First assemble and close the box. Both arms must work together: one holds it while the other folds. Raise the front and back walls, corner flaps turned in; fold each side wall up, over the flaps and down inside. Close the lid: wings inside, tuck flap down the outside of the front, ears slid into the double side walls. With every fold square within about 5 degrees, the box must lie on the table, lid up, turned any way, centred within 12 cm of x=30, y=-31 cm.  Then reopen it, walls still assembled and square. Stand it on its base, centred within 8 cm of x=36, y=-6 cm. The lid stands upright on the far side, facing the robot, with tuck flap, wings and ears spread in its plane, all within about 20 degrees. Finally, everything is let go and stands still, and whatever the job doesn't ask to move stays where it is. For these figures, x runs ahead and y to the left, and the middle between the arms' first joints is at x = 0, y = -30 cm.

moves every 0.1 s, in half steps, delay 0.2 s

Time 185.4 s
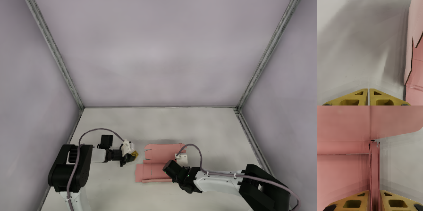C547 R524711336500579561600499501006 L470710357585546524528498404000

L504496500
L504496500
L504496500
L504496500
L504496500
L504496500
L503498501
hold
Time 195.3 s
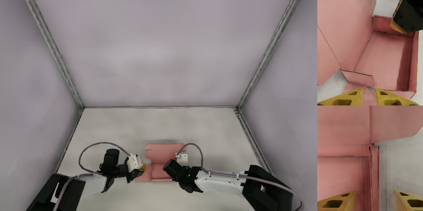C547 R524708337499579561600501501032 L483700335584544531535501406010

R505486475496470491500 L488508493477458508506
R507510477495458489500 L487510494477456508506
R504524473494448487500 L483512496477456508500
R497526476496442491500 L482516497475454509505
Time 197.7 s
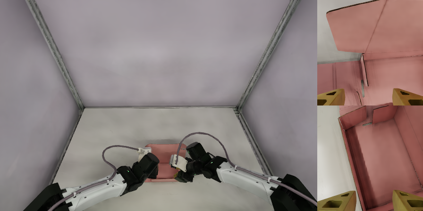C547 R518699328440578516523498597032 L488696337519576562598480493041

R491528468491466504500 L482534502498488530500
R492538469488478503500 L477526505502490525500
R493542471488486503500 L481524507503492524500
R493544474488488503500 L481526503503494519500
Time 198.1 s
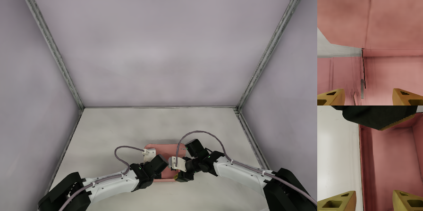C547 R517699327438578505504497600032 L490702337508580560600490500041

R494542475491490504500 L483520504503496515500
R494544475491490504500 L484516505505496511500
R497542473488490503500 L487514506505496508500
R497542476489492502500 L487514506505496508500
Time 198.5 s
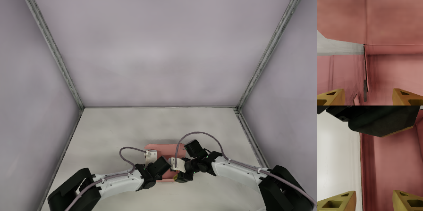C547 R517702327438579504503498600032 L490707337503581559600496501041

R498542475489492502500 L483518504504496509500
R498540475488492503500 L481520500504496509500
R500538474488492503500 L478518500504496509500
R500534474488492503500 L477516498504496509500
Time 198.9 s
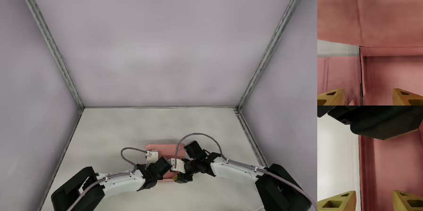C547 R517704327438579504503497600032 L491708338503580559600496501041

R499532472488490503500 L475516497502496511500
R499530472488490503500 L475514497501496513500
R499530472488490503500 L473514496501496513500
R498528471488490503500 L473512496501496513500
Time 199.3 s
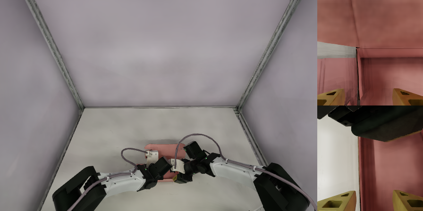C547 R517705327438578504503497600032 L491709339504580560600494501041

R498528471488492503500 L473512496500496512500
R499528472488492503500 L473510496502496511500
R501528471488492503500 L473510496502496511500
R501528471488492503500 L473510496500496512500
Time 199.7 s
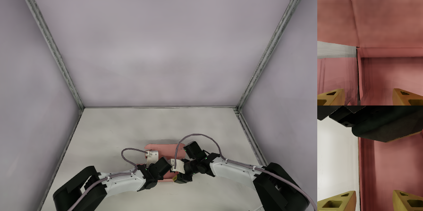C547 R516705327438578504502497600032 L491709339504580560600495501041

R501528471487492501500 L473512496500496512500
R501528471488492503500 L473512496500496512500
R501528471488492503500 L473512496500496512500
R501528471488492503500 L473512496500496512500
R501528471487492501500 L473512496500496512500
R499526472488492503500 L475510495500496512500
R500524474489492502500 L480510494501498509500
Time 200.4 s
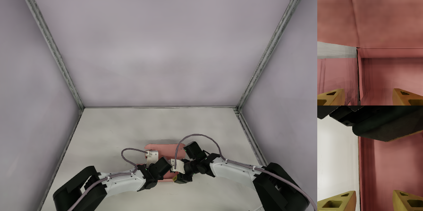C547 R516705327438578503502497600032 L491709339503580560600495501041

R499518479491492501500 L485506495500498507500
R499518479491494501500 L488506496499500506500
R500518481491494501500 L493502497
R500516481491494501500 L493502497
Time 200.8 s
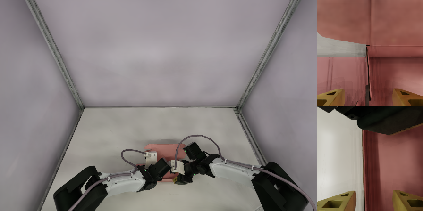C547 R517706326438578502502499600032 L489710338500579561600498502041

R500516481491494501500 L493502497
R500516481491494501500 L493502497
R501516483491494501500 L493502497
R501516483491494501500 L493502497
R501516483494494502500 L493502497
R499512484494496502500 L493502497
R500512486494496502500 L493502497
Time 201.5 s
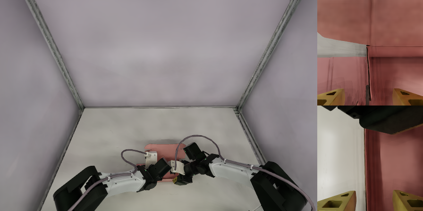C547 R516707325438578501501500600032 L489710338500579561600498502041

R501512487494496502500 L493502497
R501512487494496502500 L496502498
R500512486496496500500
R500512486496496500500
R501512487496496500500
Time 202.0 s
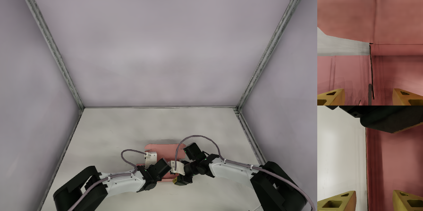C547 R516707325437578500500500600032 L488710338499580560600499503041

R502512489
R501512490
R500512488496496500500
R500512488496496500500
R500512488496496500500
R501512490
R501512490
R501510490
R501508490
R501508490
R501508490
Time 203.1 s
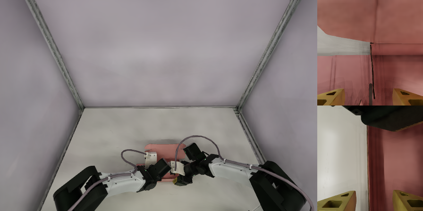C547 R516708325437578499500501600032 L488710338499580560600499502042

R501506490
R502506492
R500506493
R501504494
R501504494
R501506494
R500506493
R500506493
R500504496
R501504494497500499484 L503498501500500500488
R501504494497500499484 L506498501500500500488
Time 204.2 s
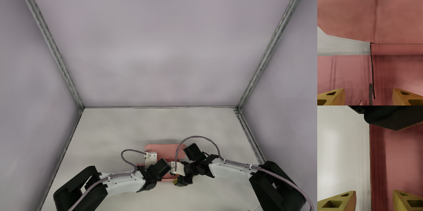C547 R517708324437578499499501600032 L488710338499580560600500502042

R501504494497500499483 L506500501500500500481
R501504494497500499492 L506498501502500499488
R501504494 L506498501502500499494
R501504494 L507498503
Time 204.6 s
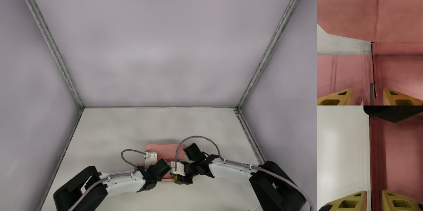C547 R517708324437578499499501600009 L488710338499580560600500502022

R500504496 L507498503
R500502496 L508498502
R499502498498500501493 L507498500502500499491
R499502498498500501493 L507498500502500499491
L506498501502500499495
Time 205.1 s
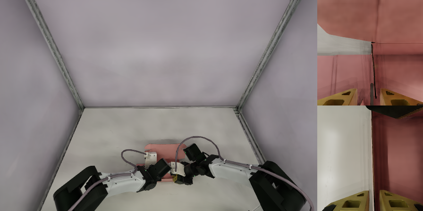C547 R517708324438578498499501600007 L488710338498580560600500502019

L507498503
L507498503
L506498501
L507498503
L506498501
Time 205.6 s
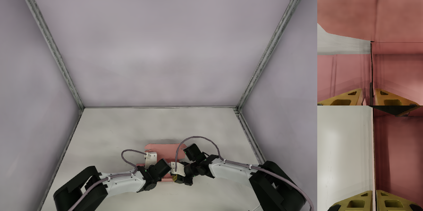C547 R517708324437578498499502600001 L488710338498580561600500502010

L506498501
L507498503
L506500501
L506500501499500498490
L506498501499500498490
L507498503
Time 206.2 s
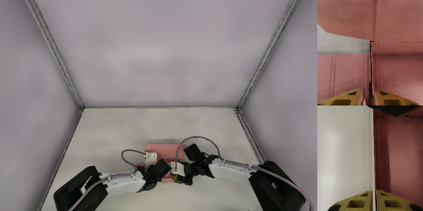C547 R516708324437577498499502600001 L488710338498580561600500502006

L506500501
L506498501
L507498503
L506498501
L506500501
L506498501
L506500501
L507498503
L506500501
L506498501
L507498503
L506500501
L507498503
L507498503
L506500501
L507498503
L506500501
L506500501
L506500501
L506498501
L506498501
L507498503
L506500501
L506498501
L506498501
L506500501
L506500501
L506498501499500498516
L506500501499500498516
L506498501501500497512
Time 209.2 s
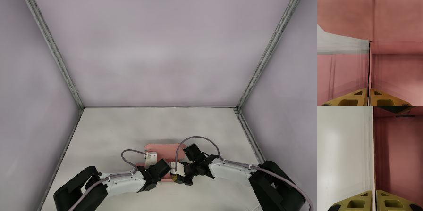C547 R516708324437577498499502600001 L488710338498580561600500502003

L507498503
L507498503
L507498503
L507494503501500497514
L506490501501500497514
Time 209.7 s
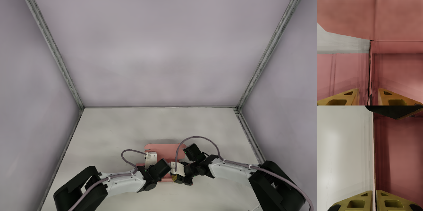C547 R516708324437577498499502600001 L488710338498580560600501502016

L504470500501500497508
L503450498
L498436497
L490426495503500493500
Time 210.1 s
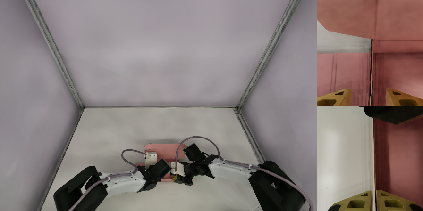C547 R516708324437577498499502600001 L488710338497580560600502502029

R500500500501500502500 L476442492503500482500
R502498499500500504500 L466464491501500471500
L459486488497500462500
R502498496500498507500 L463498490497502454500
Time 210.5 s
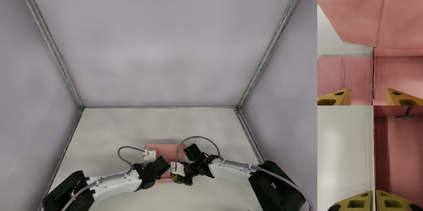C547 R516708324437577498499502600001 L486702337500579561600498502029

R501498494498498508500 L481492496500504448500
R501496494499498510500 L492486498502506444500
R501496494500498507500 L497480502505508442500
R501498494500498507500 L497480502505510442500
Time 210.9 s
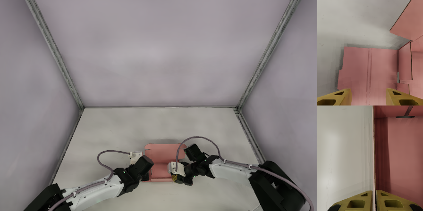C547 R516708324435576498499502600001 L475703334509581558598484507029

R500498496 L498478501507510441505
R500498496 L500474500509512440505
R500498496 L508488502510514453500
R500498496 L514496503512516466500
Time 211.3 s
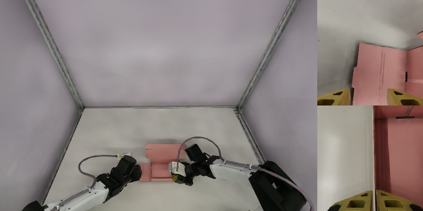C547 R516708324434575498499502600001 L468705333525578558592463511033

R500498496 L520502506511516476500
R500498496 L520496509511514481500
R500498496 L519498511512510485500
R500498496 L521498510513510487500
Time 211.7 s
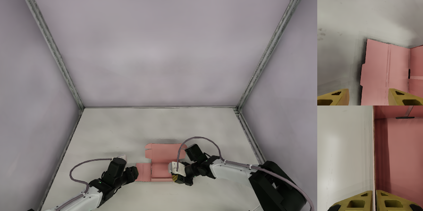C547 R516708324434575498499502600001 L465708333534575557587453510034

R500498496 L520500509511508488500
R501498494 L519500507511508488500
R500498496 L520496509510508486500
R500498496 L520498509510508486500
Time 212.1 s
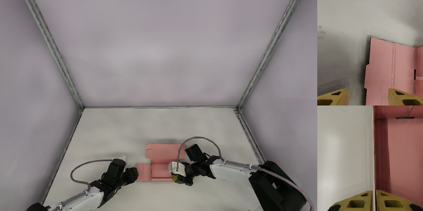C547 R516708324434575498499502600001 L465711333535574557587452509034

R500498496 L520492509511508488500
R501498494 L517490508511506488500
R501498494 L517486508511506488500
R500498496 L516486506510506489500
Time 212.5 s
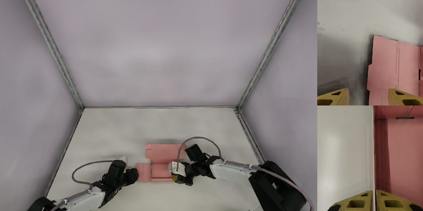C547 R516708324434575498499502600001 L465713333536574557587451509034

R500498496 L515488505508506490500
R501498494 L515488505508506490500
R501498494 L515488505508506490500
R501498494 L515488505508506490500
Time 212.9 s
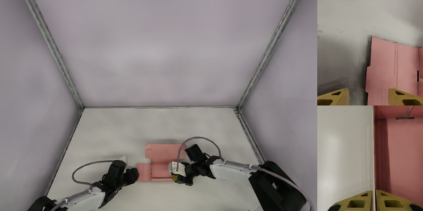C547 R516708324434575498499502600001 L466713333536573558587451508034

R500498496 L514486503508506490500
R501498494 L514488503508506490500
R501498497 L514488503508506490500
R501498494 L514488503508506490500
R500498496 L514486503508506490500
R501498497 L514486503508506490500
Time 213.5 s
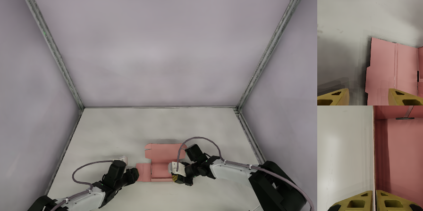C547 R516708324434575498499502600001 L466713333536573558587451508034

R501498497 L514486503506506491500
R501498494 L513486506506506491500
R502498496 L513486506506506491500
R501498494 L513486506506506491500
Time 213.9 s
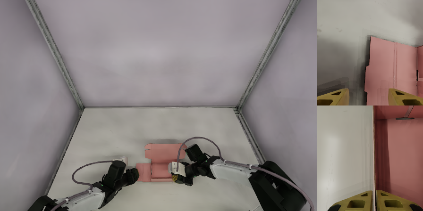C547 R516708324434575498499502600001 L466713333537572558586450507034

R502498496 L510486505506504491500
R501498497 L510486505507504493500
R502498496 L509486506507504493500
R501498497 L510486505506504494500
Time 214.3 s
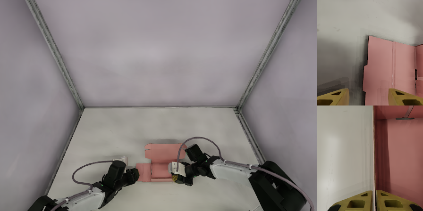C547 R516708324433575498499502600001 L466713333538572558586450506034

R502498496 L510488505506504494500
R501498497 L510488505505504492500
R501498497 L509488506505504492500
R501498497 L510488505505504492500
R501498497 L509488506506504494500
R501498497 L510488505506504494500
R502498496 L510488505506504494500
R501498497 L510488505506504494500
R501498497 L510486505506504494500
R502498496 L510486505506504494500
R501498497 L509488506506504494500
R501498497 L510488505506504494500
R501498497 L510488505506504494500
R501498497 L509488506506502494500
R501496497 L508488505506502494500
R502498496 L508490505505502492500
R501498497 L508490505505502492500
R501498497 L509490503504502495500
R501498497 L507492503504502495500
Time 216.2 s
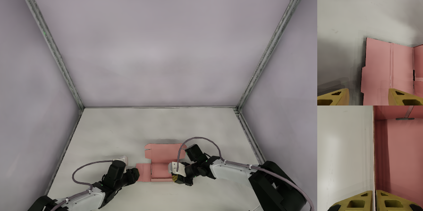C547 R516708324433574498499502600001 L467712333538571559586449506034

R502498496 L507492503504502495500
R502496496 L505492504504502495500
R502494496500498504500 L507492503504502495500
R502492496500498507500 L507492503504502495500
R503490498500498507500 L507492503504502495500
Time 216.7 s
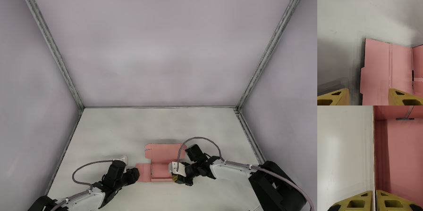C547 R516708324433574498499502600001 L467712334539571559586449505034

R502490499501498509500 L507492503504502495500
R502488499501498509500 L507492503504502495500
R501488497503498508500 L506494501
R501488497503498505500 L504496500
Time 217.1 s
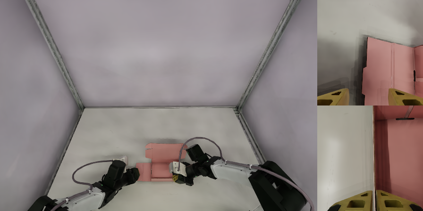C547 R517708324431572497499503600001 L467712334539571559586449505034

R499490498 L503496501
R499490498 L503496501
R499490498 L503496501
R499490498 L503496501
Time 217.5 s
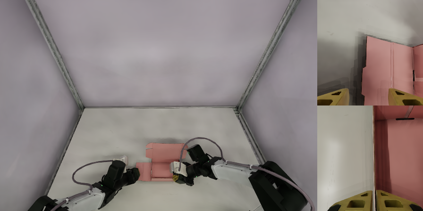C547 R517708324430571497499503600001 L467712334540570559585448504034

R499490498
R499490498 L501496502
R499490498
R500490500
R498490501
R497490502
R498490504
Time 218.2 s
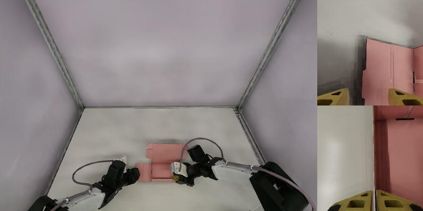C547 R517708323430571497499503600001 L467712334540570559585447504034

R498490504
R496490505
R496490505
R496490505
R496490505
R496490505
R496490505
R496490505
R496490505
R496492505
R495492508
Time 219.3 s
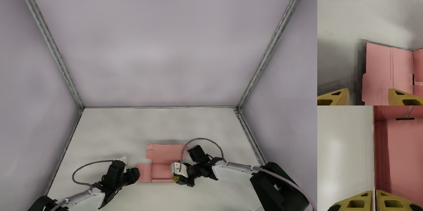C547 R518708322430572496498504600001 L468712334541570559585447504034

R495492508
R495492508
R495492508 L502504499
R495492508 L503510498
R495492508 L508510497
R495492508 L514514496
R494492506 L516518495
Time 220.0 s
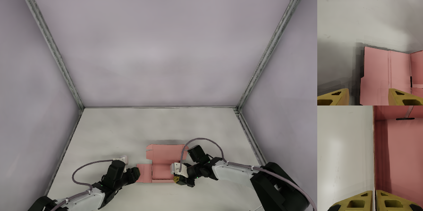C547 R518708322430572496499504600001 L468711334541568560584446503034

R494492506 L520518494494498502500
R494492506 L515512497495496503500
R494492506 L511508502497494502500
R493494507503500501500 L506502506499494503500
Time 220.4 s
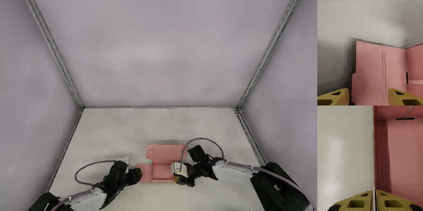C547 R518708322430572496499504600001 L471712333543568559584446501034

R492496505503498498500 L505498508499494503500
R492496505504498495500 L505494508
R490498506503500493500 L507492507
R491500508503500491500 L508490509498496501495
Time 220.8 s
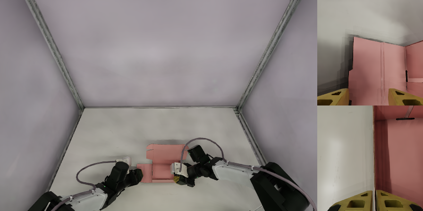C547 R518708322431572496499504600001 L472712333543569559584446502034

R492502510504500488500 L510490508498496501495
R489502509504500488500 L510492505497496502492
R488504508504500488500 L513496501497498502494
R487504506503498491500 L513500501497498502490
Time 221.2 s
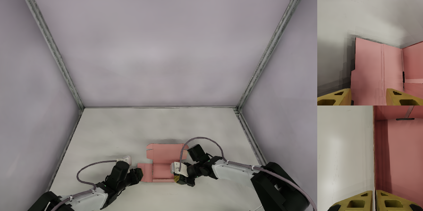C547 R518708323433574496500505600001 L472711334542568560584446502029

R487504506503498493500 L513504501497498502492
R490506506503500493500 L511510502497498502488
R492508505503500493500 L510516505497496502491
R493508504503500493500 L510520508
